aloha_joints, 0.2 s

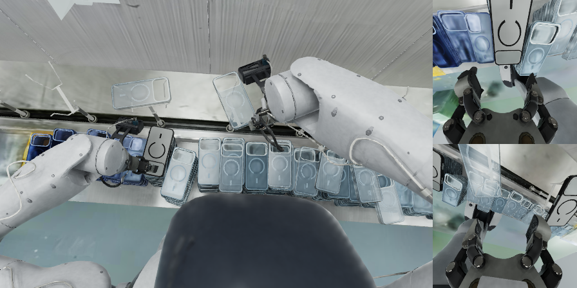R joints -115 76 130 -100 62 21 56, 407 -90 402, 13 4 -99, 45 -89 3, 99. L joints 48 -14 -44 -130 5 40 -76, 287 263 241, 7 -11 -99, -12 -99 10, 96. Camera 179 25 1066, 23 2 -97, 8 -100 0
[0.843, -0.246, -0.774, -2.271, 0.083, 0.704, -1.318, 0.79, -2.015, 1.331, 2.272, -1.740, 1.081, 0.361, 0.981, 0.82]

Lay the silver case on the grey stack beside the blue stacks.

[0.828, -0.214, -0.802, -2.272, 0.051, 0.683, -1.336, 0.81, -2.015, 1.331, 2.272, -1.740, 1.081, 0.361, 0.981, 0.83]
